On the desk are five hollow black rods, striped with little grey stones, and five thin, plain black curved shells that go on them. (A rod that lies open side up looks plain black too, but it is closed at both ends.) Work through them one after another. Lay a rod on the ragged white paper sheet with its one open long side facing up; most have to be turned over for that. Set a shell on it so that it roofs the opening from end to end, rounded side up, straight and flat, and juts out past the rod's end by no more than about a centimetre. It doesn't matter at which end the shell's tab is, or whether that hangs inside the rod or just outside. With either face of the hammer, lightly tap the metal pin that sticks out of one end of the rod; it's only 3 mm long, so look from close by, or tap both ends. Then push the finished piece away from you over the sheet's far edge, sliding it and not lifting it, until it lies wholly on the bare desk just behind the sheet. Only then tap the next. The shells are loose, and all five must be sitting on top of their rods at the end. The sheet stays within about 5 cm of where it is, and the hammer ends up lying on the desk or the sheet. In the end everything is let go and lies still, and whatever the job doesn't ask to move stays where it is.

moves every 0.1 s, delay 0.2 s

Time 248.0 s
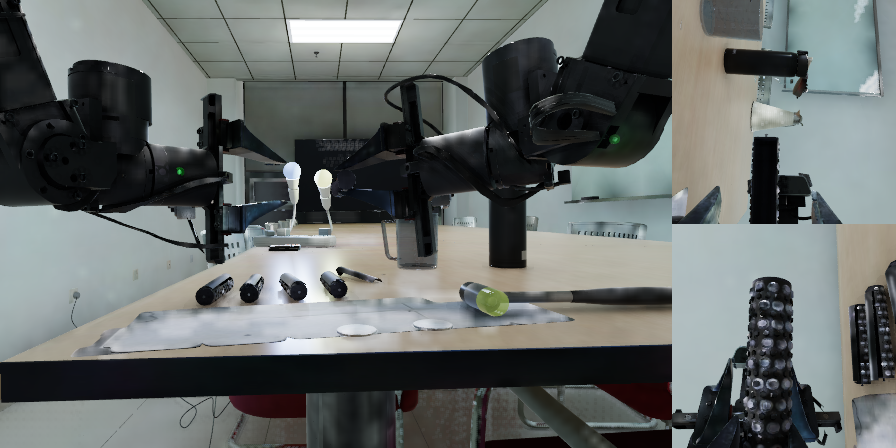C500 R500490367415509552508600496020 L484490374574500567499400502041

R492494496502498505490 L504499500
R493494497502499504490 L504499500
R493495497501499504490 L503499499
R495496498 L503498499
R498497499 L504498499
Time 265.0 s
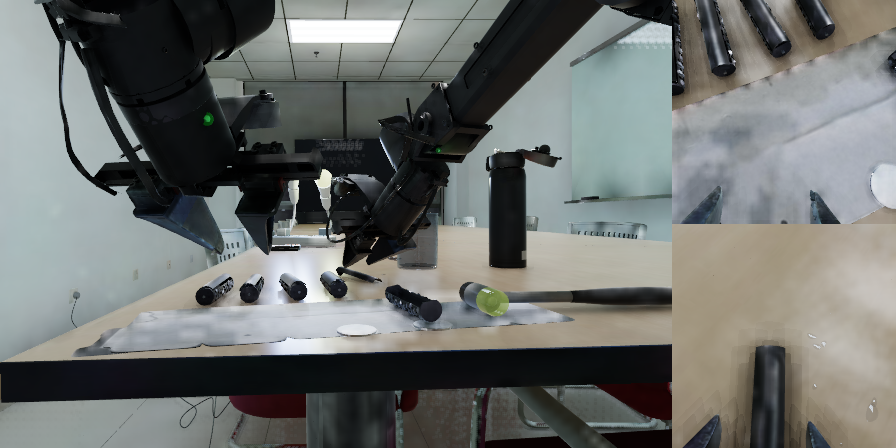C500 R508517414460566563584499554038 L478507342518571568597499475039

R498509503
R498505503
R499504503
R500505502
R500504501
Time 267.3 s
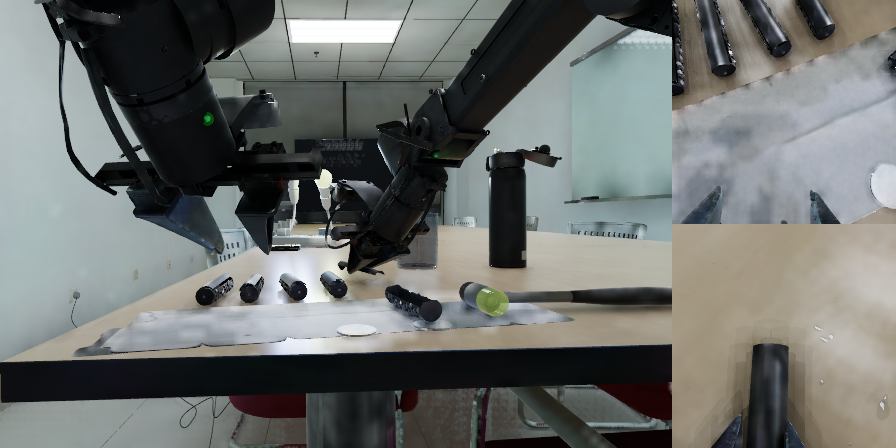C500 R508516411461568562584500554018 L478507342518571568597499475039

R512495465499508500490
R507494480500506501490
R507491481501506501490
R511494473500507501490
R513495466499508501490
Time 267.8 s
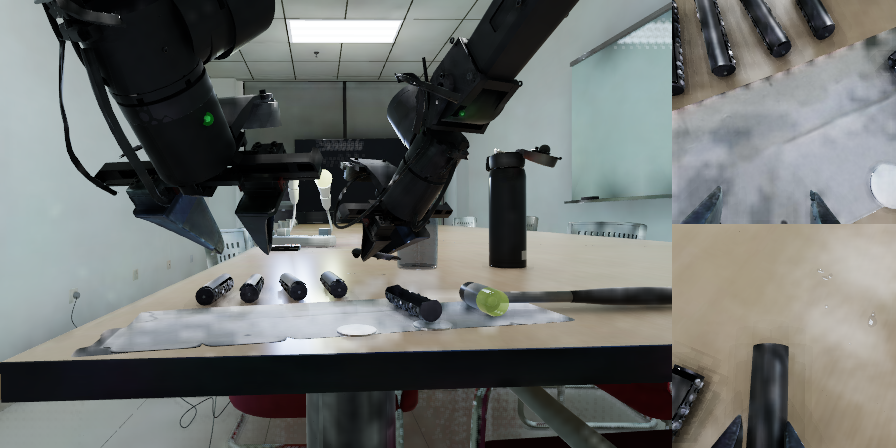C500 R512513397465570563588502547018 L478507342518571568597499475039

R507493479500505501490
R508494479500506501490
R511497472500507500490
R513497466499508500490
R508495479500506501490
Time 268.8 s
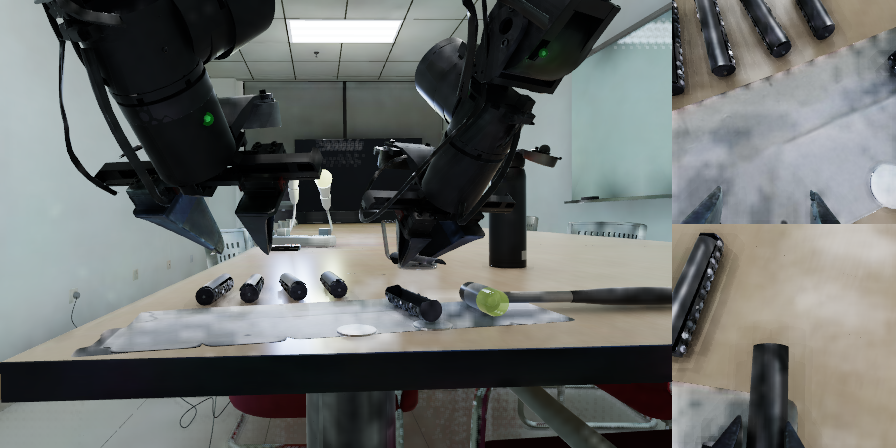C500 R521512368477573564595504530018 L478507342518571568597499475039

R511500476499506500490
R510500475499506500490
R509499481499505500490
R508500484499505500490
R506501489499504499490
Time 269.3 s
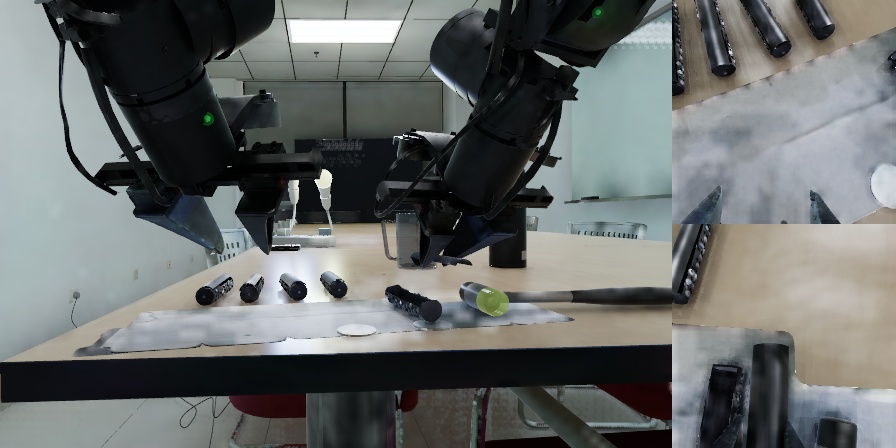C500 R524511359481574565597504524018 L478507342518571568597499475039

R505501491499503499490
R505501492499503499490
R506500491499503499490
R505501491
R505501491
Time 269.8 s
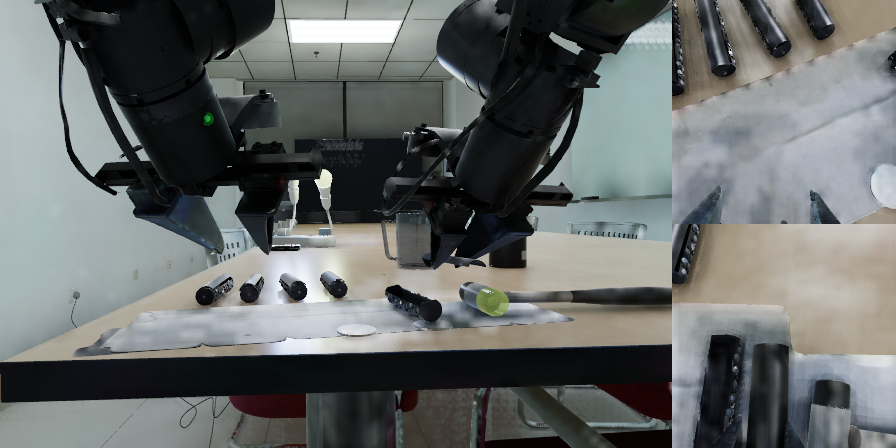C500 R526511354483575564598504521018 L478507342518571568597499475039

R505501491499503499490
R505500494499503499490
R504501497
R503501498
R503501498
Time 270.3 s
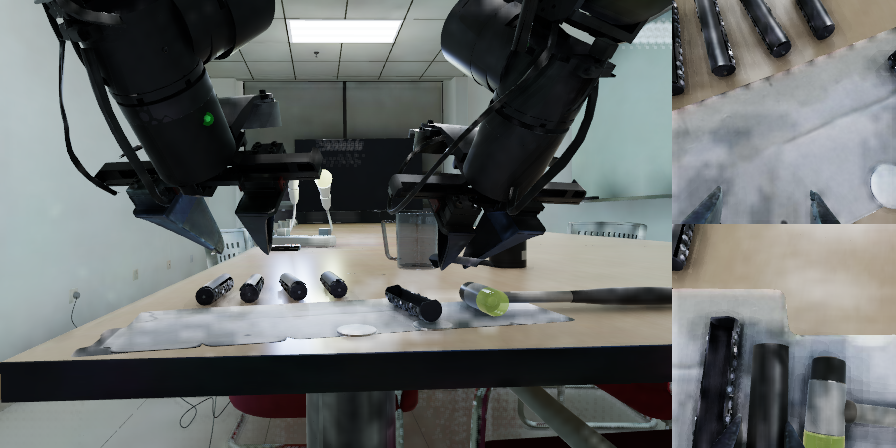C500 R527511351484575564598504519018 L478507342518571568597499475039

R503501498
R503501499
R503501499
R503501499
R503501499
R503501499
R503501499
R502501499
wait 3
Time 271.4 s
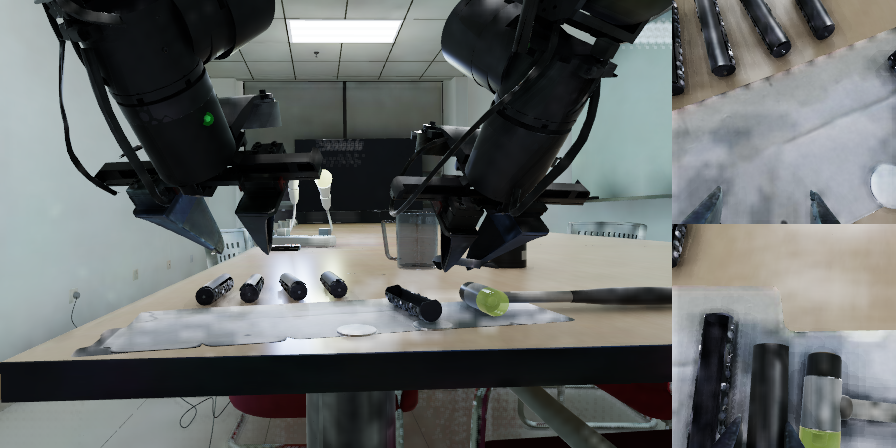C500 R527511351486575564598504518018 L478507342518571568597499475039

R496500501
R492501503500499501490
R484502506
R479502508501498502490
R482500508
R486501508
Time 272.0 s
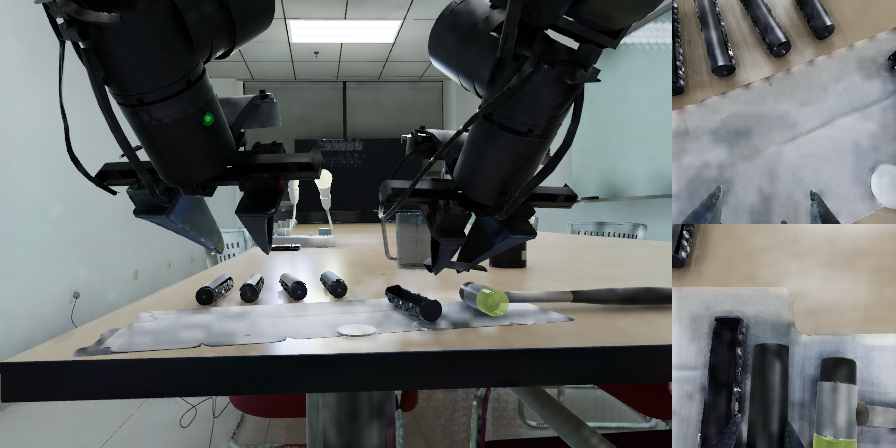C500 R523512352484576563598504519018 L478507342518571568597499475039

R488503507
R488503506
R492501505
R495502504501500501490
R497505504
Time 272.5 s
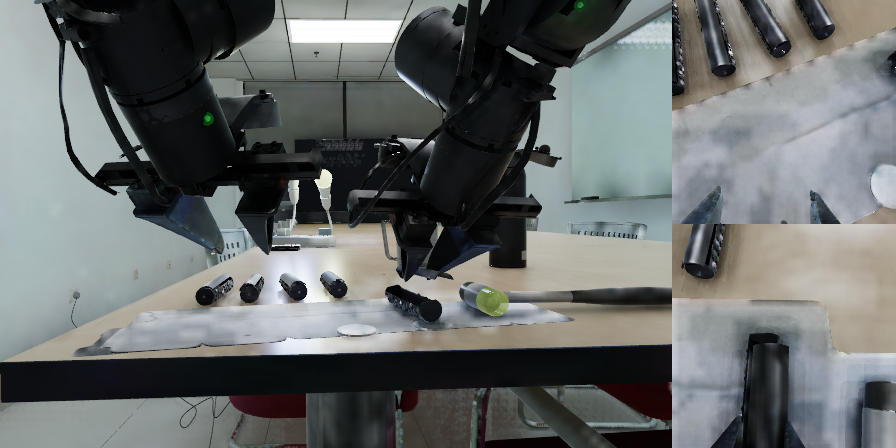C500 R518514354484575564598504520018 L478507342518571568597499475039

R497507503
R498506502
R498505502
R498505502
R498504501
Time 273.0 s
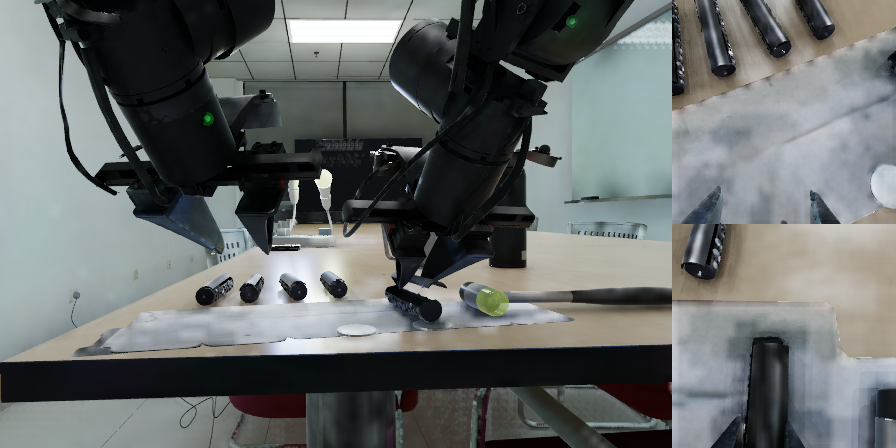C500 R517516355483575564598505520018 L478507342518571568597499475039

R499502501
hold
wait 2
R499501501500499501516
R499501500500499500516
R499500500500499500512
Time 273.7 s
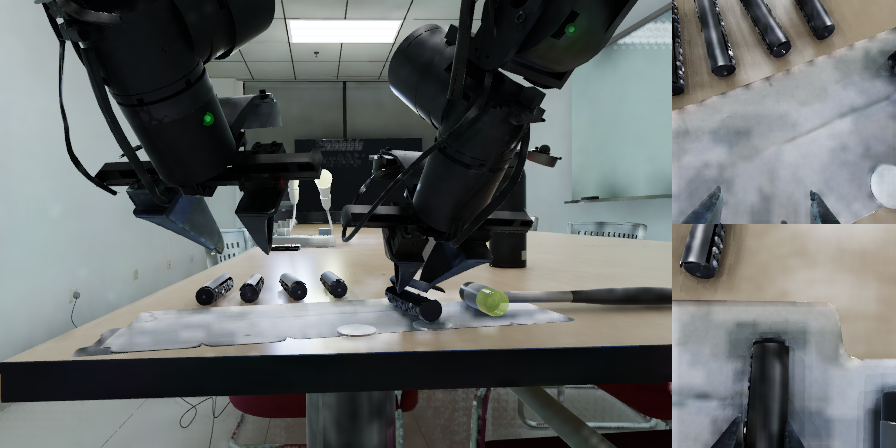C500 R517517355483575564598505520020 L478507342518571568597499475039

hold
hold
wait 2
R500492500
R500483500
R505478501501494500500
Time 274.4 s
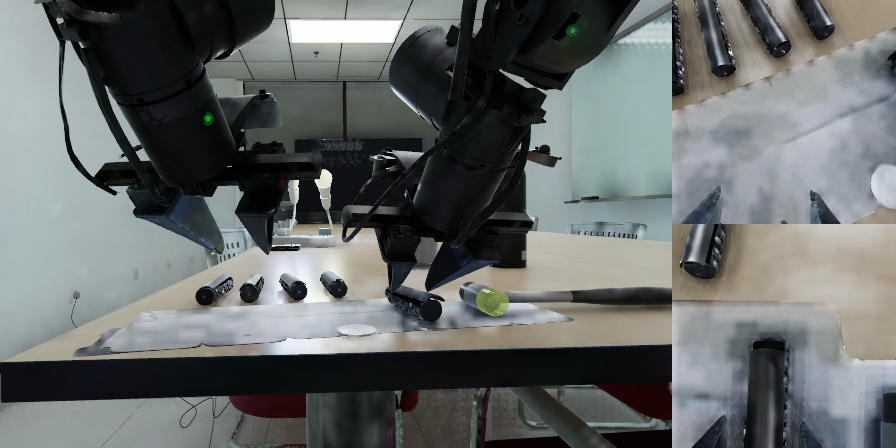C500 R517517355483575564598505520032 L478507342518571568597499475039

R509478501502489499500
R513488500502483498500
R516497499503479497500
R516501499503477497500
R514499501505476498500
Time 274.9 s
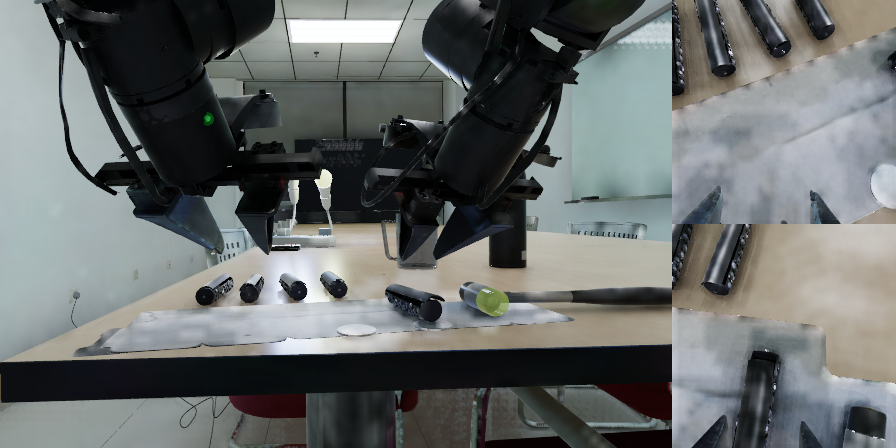C500 R522510355472574562593504537032 L478507342518571568597499475039

R513498501505475498500
R514498500505475498500
R514499499505475498500 L507500501
R514500499504475498500 L514500502
R512501498503477498500 L525501503
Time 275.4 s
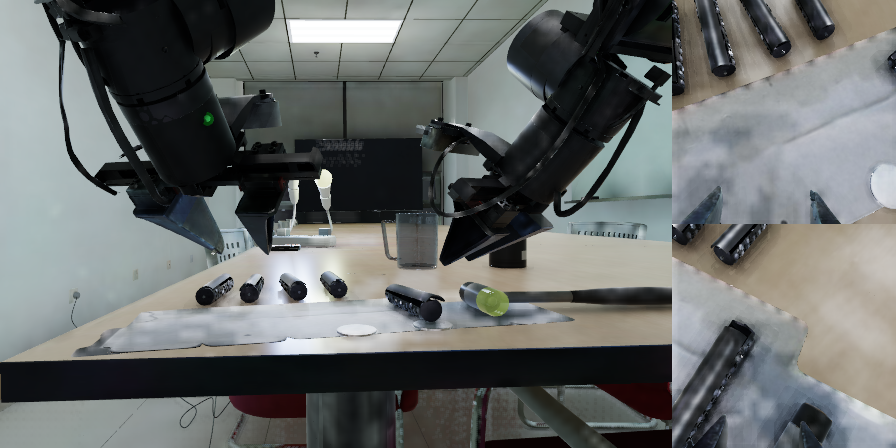C500 R531510356454571554575498567032 L479506343519571568597499475039

R510501497503479499500 L532502503499498501500
R508501497502483499500 L531502503
R508500497502484499500 L530503503
R508500497502483499500 L532503503
R508500496501483500500 L532502503
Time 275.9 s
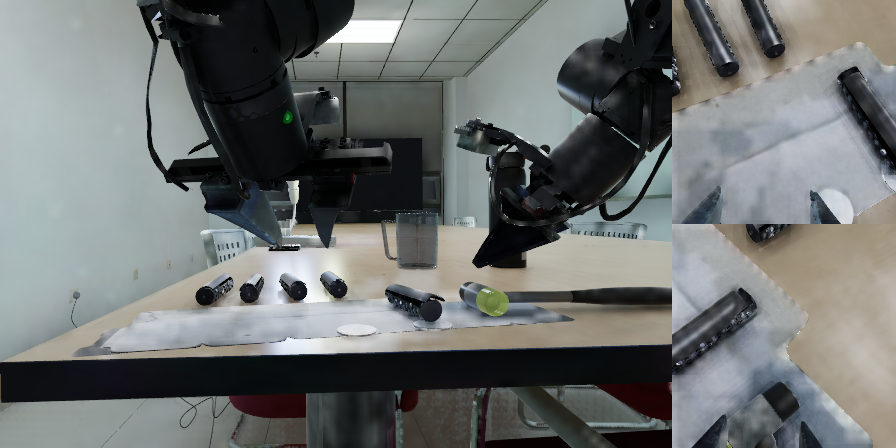C500 R537510357443570542553492585032 L494506345519571568597499475039

R511501496501480500500 L527503502
R513501495502478500500 L521503502500498501500
R507501494501484500500 L511503501
R507500493501484500500 L502502500
R508499495502483500500 L497502500
